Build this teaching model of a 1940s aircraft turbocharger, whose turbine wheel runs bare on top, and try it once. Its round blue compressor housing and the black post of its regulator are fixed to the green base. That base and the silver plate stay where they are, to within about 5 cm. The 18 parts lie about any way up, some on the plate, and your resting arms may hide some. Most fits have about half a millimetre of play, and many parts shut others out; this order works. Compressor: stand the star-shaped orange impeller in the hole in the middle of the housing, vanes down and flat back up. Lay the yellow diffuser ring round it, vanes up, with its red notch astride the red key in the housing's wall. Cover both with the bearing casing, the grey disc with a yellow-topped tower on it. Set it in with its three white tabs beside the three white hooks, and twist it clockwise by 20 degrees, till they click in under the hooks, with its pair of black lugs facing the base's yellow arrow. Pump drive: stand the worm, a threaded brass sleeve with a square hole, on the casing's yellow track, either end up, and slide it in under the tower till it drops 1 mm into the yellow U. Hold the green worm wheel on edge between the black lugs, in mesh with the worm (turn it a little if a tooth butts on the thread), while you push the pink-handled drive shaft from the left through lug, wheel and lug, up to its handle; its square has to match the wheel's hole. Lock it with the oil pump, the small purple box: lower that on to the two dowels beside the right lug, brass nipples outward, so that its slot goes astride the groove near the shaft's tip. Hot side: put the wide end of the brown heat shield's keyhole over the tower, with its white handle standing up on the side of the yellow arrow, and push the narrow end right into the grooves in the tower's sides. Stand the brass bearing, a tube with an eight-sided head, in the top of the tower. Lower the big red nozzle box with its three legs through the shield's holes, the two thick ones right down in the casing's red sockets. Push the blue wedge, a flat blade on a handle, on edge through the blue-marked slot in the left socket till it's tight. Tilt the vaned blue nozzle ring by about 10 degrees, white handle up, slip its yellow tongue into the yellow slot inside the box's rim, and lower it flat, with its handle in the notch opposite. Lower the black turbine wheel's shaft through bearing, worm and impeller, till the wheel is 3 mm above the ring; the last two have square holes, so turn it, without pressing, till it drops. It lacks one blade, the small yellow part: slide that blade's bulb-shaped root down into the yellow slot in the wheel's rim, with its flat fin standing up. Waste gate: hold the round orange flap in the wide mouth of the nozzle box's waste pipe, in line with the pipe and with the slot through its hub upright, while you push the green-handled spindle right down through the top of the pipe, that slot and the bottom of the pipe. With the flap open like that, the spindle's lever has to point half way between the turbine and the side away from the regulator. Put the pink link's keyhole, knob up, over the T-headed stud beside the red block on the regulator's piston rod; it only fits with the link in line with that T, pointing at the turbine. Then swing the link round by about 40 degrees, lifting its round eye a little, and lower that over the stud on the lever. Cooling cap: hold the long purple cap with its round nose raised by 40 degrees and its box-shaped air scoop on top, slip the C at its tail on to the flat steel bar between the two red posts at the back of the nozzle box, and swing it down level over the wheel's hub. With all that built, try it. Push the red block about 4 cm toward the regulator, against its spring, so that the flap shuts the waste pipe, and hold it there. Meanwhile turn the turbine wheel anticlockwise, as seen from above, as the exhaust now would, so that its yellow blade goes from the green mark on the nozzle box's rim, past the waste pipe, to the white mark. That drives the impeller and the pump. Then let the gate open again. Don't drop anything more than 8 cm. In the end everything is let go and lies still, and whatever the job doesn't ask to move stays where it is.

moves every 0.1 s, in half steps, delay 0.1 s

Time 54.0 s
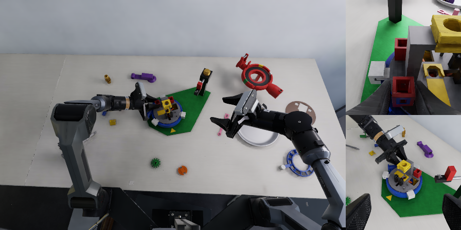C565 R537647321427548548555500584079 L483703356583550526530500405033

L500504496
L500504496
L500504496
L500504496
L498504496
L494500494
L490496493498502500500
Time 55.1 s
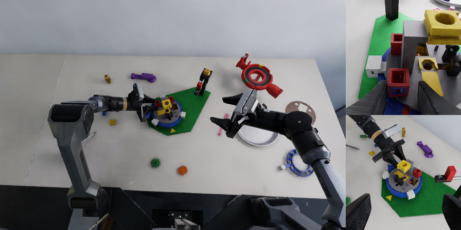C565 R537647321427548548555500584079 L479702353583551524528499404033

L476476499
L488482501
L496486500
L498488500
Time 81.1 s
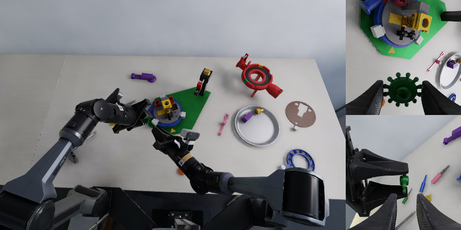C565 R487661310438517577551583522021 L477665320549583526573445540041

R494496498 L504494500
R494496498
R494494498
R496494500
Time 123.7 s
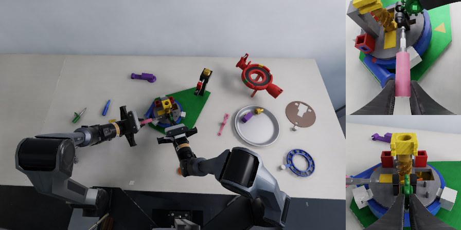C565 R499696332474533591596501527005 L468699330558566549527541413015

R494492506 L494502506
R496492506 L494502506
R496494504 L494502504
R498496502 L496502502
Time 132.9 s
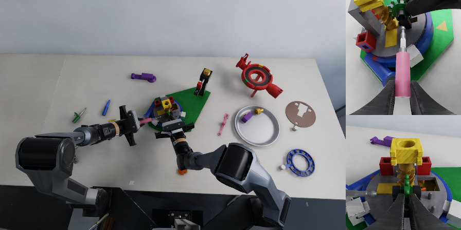C565 R496697338474531592596501527005 L467700331557566550528541413015

L521500513514502499490
L516504497504502498490
L512504491
L509504489
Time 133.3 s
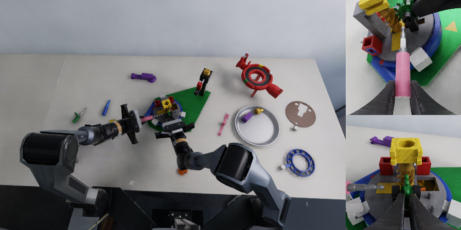C565 R496697338474531592596500527005 L469700333556563553528546416015

L510502491
L508502492
L508502492
L508502492
L506500494
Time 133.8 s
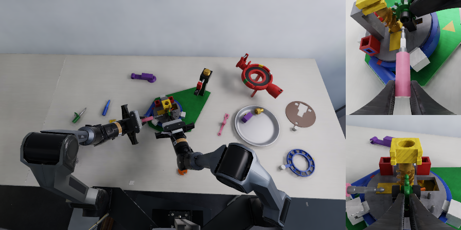C565 R496697338474531592596500527005 L469701333557563553527546415015

L504498498
L502498500
L502500500
hold
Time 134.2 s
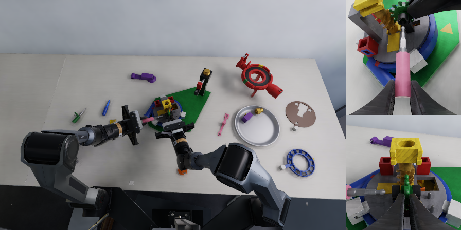C565 R496697338474531592596500527005 L470701332557563552528545415015

hold
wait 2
L502500502
L506500504
L506500504
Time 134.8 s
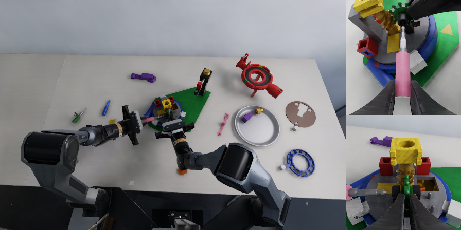C565 R496697338474531592596500527005 L470701332558563552528545415015

L506500504
L506500508
L507500510
L507498510
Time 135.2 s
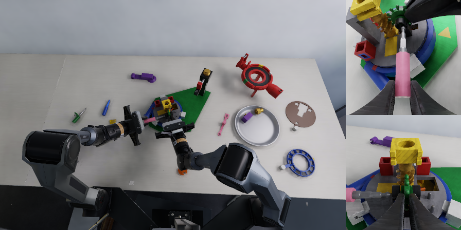C565 R496697338474531592596500527005 L472701332558563552528544415015

L507496510
L505498510
L502498508
L500498506
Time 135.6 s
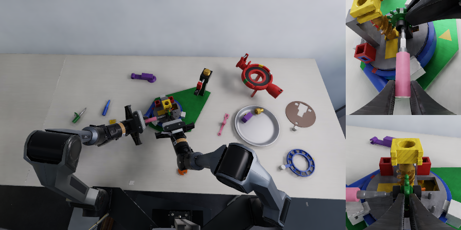C565 R496697338474531592596500527005 L473701333558563552528544415015

L500498506
L498498506
L498498506
L498498506
hold
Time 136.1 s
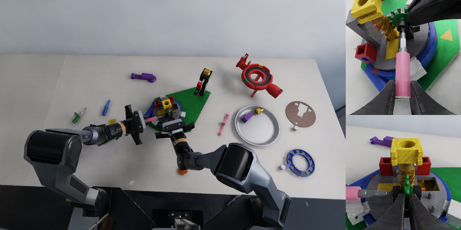C565 R496697338474531592596500527005 L473701333557563552528545415015

hold
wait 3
L504500500
L506498500498498500490
L506500500
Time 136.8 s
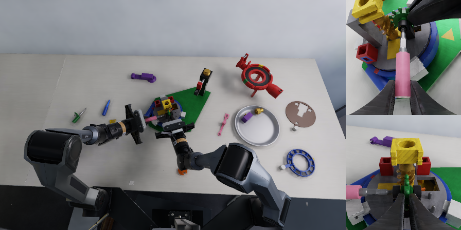C565 R496697338474531592596500527005 L473701333557563552527545415015

L506498502
L506498502
L508498504
L508498504
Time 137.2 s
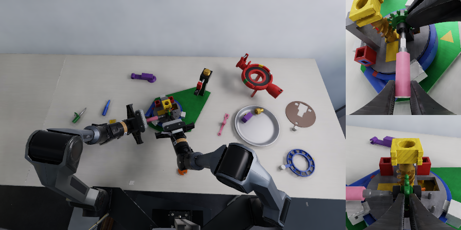C565 R496697338474531592596500527005 L474701334557564552527545415015

L508498504
L506500502
L504500500
hold
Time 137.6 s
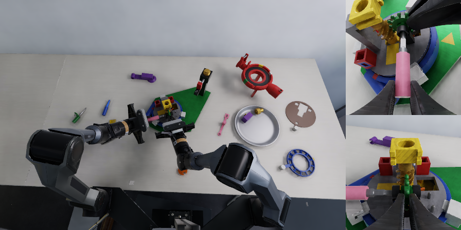C565 R496697338474531592596500527005 L475701334557564552528545415015

hold
hold
L506498502
L510498505500498496490
L510500503
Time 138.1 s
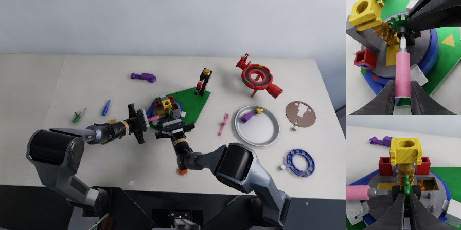C565 R496697338474531592596500527005 L476700334557564552528545415015

L510500503
L508500504
L510500505
L510500505
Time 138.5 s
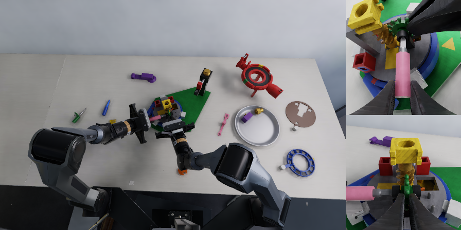C565 R496697338474531592596500527005 L477701334557563552529544415015

L512498505
L508500504
L504500502
hold
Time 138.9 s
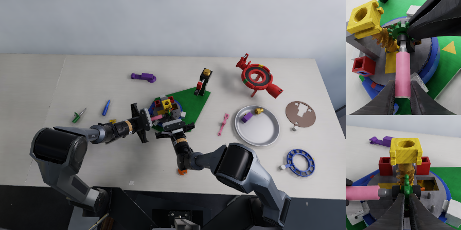C565 R496697338474531592596500527005 L478701335557563553529544415015

hold
L500500502500500502490
L500500502500498504490
L504500504
L508500504
L508500504
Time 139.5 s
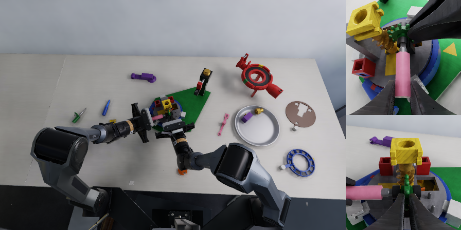C565 R496697338474531592596500527005 L480700335556563553529544415015

L508500504
L504500502
hold
hold
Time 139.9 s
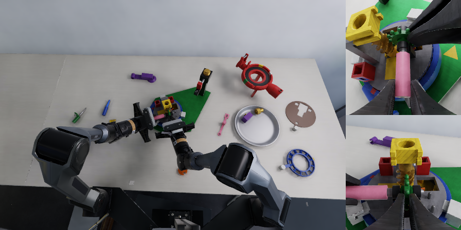C565 R496697338474531592596500527005 L481700336556564553529545415015

hold
R500500500498500500514
R498500500498500500512
R498500500498500500508
hold
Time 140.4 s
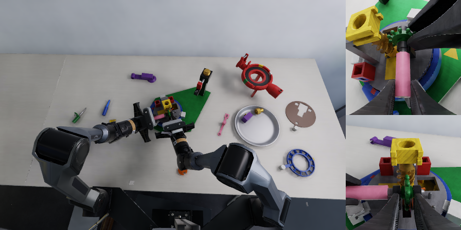C565 R496697338474531591596501527016 L481700336556564553529545416015

hold
hold
hold
hold
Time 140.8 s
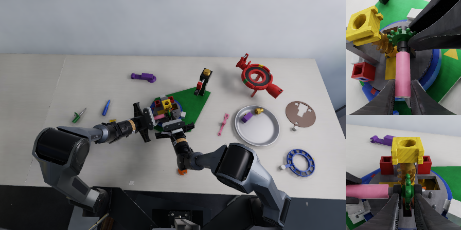C565 R496698338474532591596500528016 L481700336556564553529545416015

R504498494
R505498488
R515490475
R524486461502504500500
R523488453500502500500
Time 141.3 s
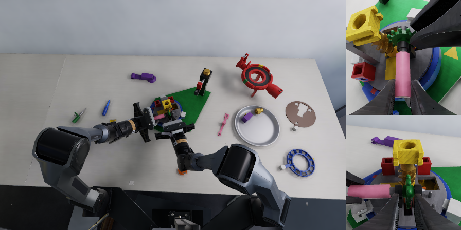C565 R497696335474532591596501527016 L481700336556564553529545416015

R517490455
R512494471
R511498485
R510500495
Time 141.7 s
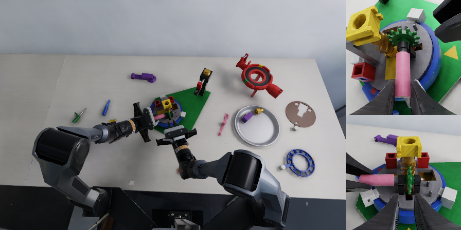C565 R498694329473532591596501528016 L481700336556564553529545416015

R510500497
R510500497
R510500497
R508500498
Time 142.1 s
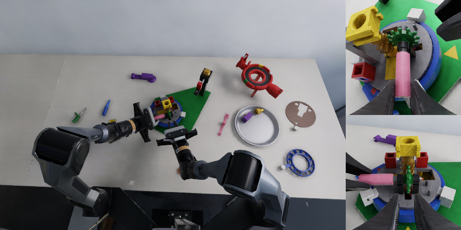C565 R499694329474532591596501527016 L481700336556564553529545416015

R504500500
hold
hold
hold
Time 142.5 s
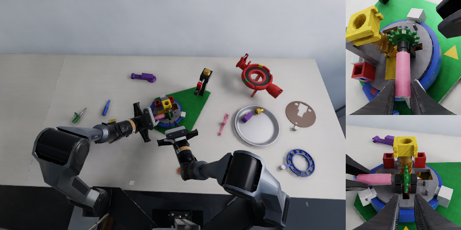C565 R499694329474531591596501527016 L481700336556564553529545415015

L504500500498502498490
L508500500
L510500503
L512500503
L510500503
L508500502
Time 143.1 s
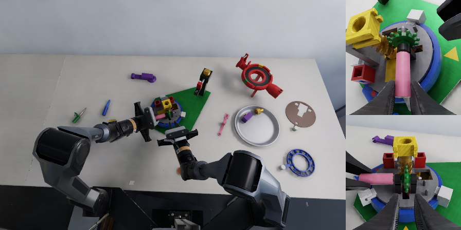C565 R499694329474531591596501527016 L482700336555564553528545415015

L506500500
L504500500
L504500500
hold
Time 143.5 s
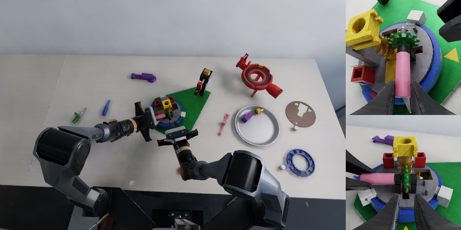C565 R499694329474531591596501527016 L482700336556565552529544415015

hold
hold
hold
hold
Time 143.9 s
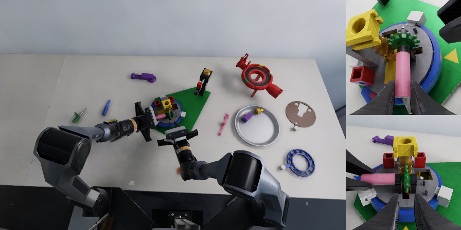C565 R499694329474531591596501527016 L482700336556564552529544415015

L502500500502502500514
L502500500502502500512
L502498500502502500508
L500496502
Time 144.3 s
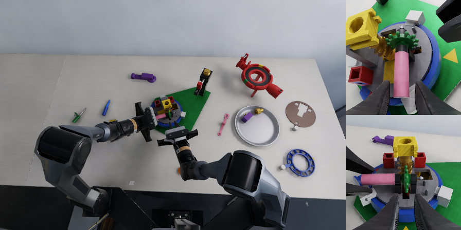C565 R499694329474531591596501527016 L482701336556564552529544415026

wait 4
L498494496
L494490492500500498500
L483482483498498498500
L472478474494496498500
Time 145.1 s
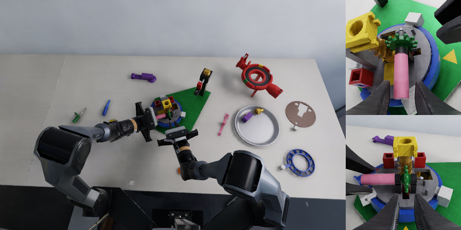C565 R499694329474531591596501527016 L482700336557564552528544415026

L468476472494496500500
L468478474
L475488483498496502500
L484496493
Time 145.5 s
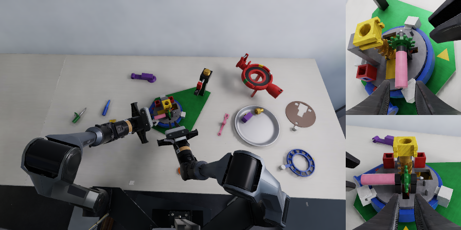C565 R499694329474531591596501527016 L479695332558564551528544414026

L488502497
L490502497
L490502497
L490502497
L492502498
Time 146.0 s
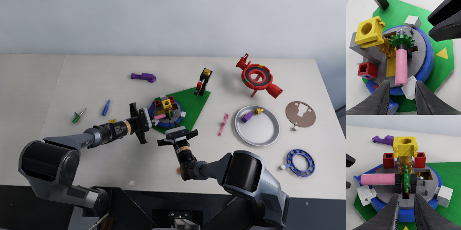C565 R499694329474531591596501527016 L478695332557564551528544415026

L494502498
hold
hold
hold
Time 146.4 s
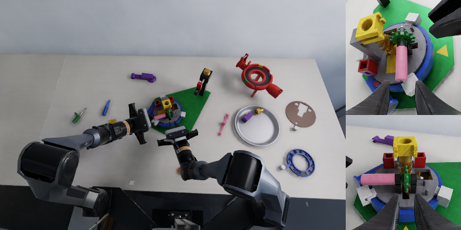C565 R499694329474531591596501527016 L477695331556564552529543415026

hold
L500482496493492488500
L498464492487484475500
L489434481471468456500
L482410471461458440500
R496494494498488492500 L474402463460456438500
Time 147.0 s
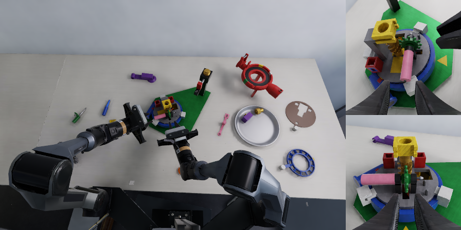C565 R499694329474531591596501527016 L475685330559559554550525417026

R491488490495476484500 L470408458463460444500
R493466478494454472507 L474432465476472463500
R496450472494440462507 L479452475489484479500
R504450464497430454508 L489476489500496494500
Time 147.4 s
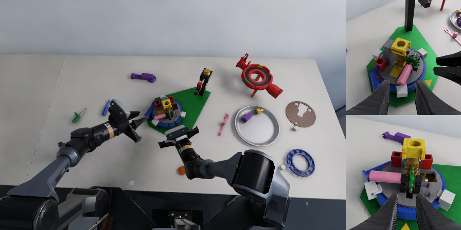C565 R499689326461538584589492545022 L470672325561553559570499428026

R508460458501424448505 L496488496506502502500
R518490465503424438508 L502496500506504504500
R528512472506424432506 L502496500
R560530495511432417507
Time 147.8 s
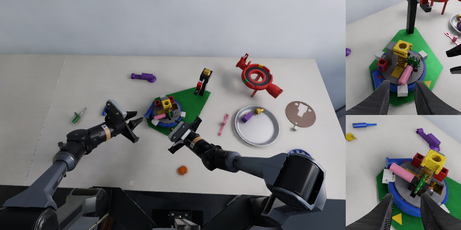C565 R501685321443552564557469576033 L469671324561552560570501428026

R587534513517440409505
R607526522521440407500
R611520522519442409500
R581508513512456437500
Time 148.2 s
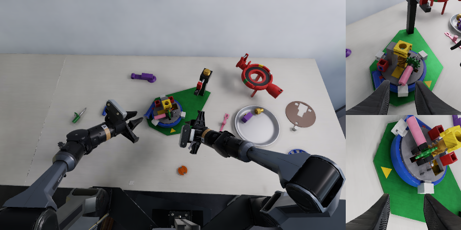C565 R517692322457574552505445583037 L469671324561552560569502428026

R601502520505470440500
R634496531504482434500
R664496539503480420500
R675496540501476414500
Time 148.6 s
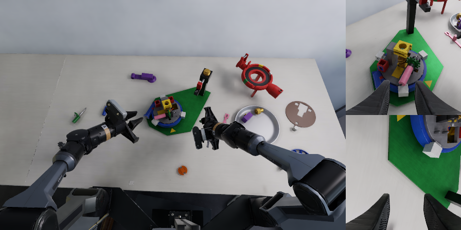C565 R533694325474584548475447581037 L469671324561552560569502428026

R673506540491478412500
R673514540483480411500
R664522537475484415500
R658524533471486419500
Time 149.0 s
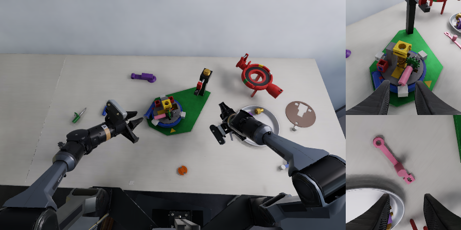C565 R564696332515590541442474577037 L469671324561552560569502428026

R616516528477490441500
R581510521484496461500
R541504514493500482500
R517500509498502494500
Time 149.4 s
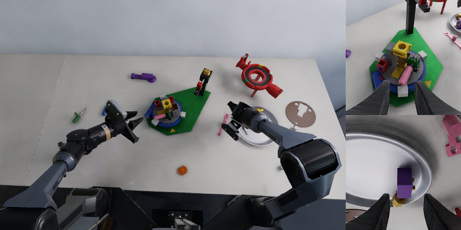C565 R578700335534588533435497576037 L469671324561552560569502428026

R508498506
R506496506
R506496506
R506496504
R506498504
R506498504
R506498502
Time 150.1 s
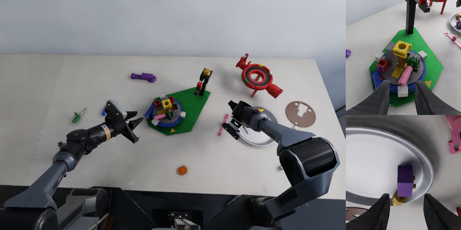C565 R578700336535588534435497576037 L469671324561552560569502428026

R506498500
R504498498
hold
hold
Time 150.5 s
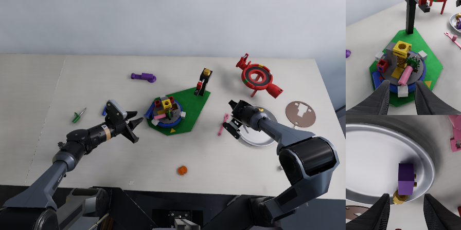C565 R579699336536587533435498576037 L469671324561552560569502428026

hold
hold
R503514512504502502500
R505530522506504504500
R512544529506502504500
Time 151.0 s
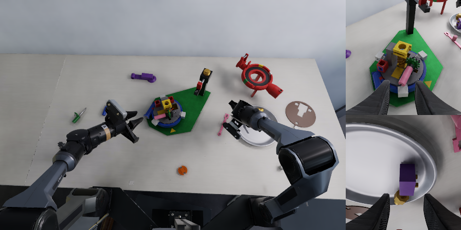C565 R580701336537587531437499577037 L469671324561552560569502428026

R514550533506500504500
R513540523502500502500
R513528513500500500500
R506512506
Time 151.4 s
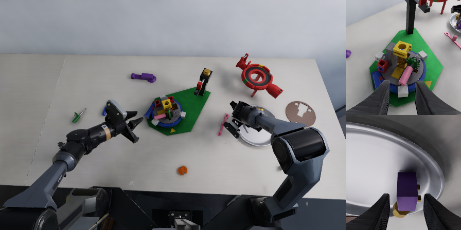C565 R583709339537587531438499578037 L469671324561552560569502428026

R500504506
R496502506
R494502506
R494502506
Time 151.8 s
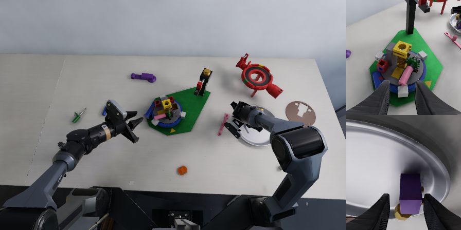C565 R584709339538587531438499578037 L469671324561552560569502428026

R496500504
hold
hold
hold
